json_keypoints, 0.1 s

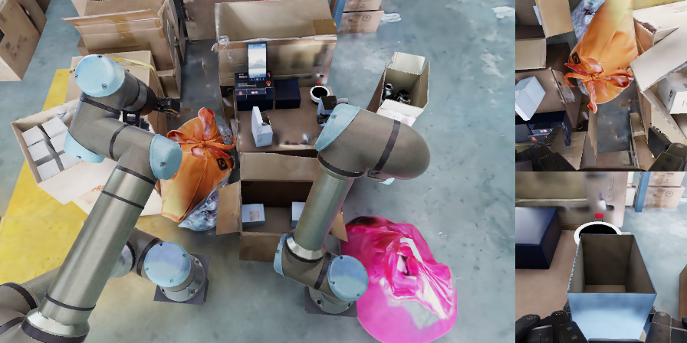R 672 -254 403, 75 10 -66, 15 -99 1, 66. L 374 307 732, 49 0 -87, 0 100 -1, 88. Camera -178 -3 1403, 49 2 -87, 7 -100 1
{"right": {"points": [583.0, -266.3, 482.3, 666.2, -211.4, 403.0, 678.6, -296.0, 403.6]}, "left": {"points": [315.0, 307.7, 836.5, 374.0, 361.2, 731.8, 374.3, 253.6, 732.4]}}

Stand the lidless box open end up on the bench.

{"right": {"points": [574.7, -268.5, 455.2, 666.6, -212.2, 387.7, 678.9, -295.9, 387.6]}}
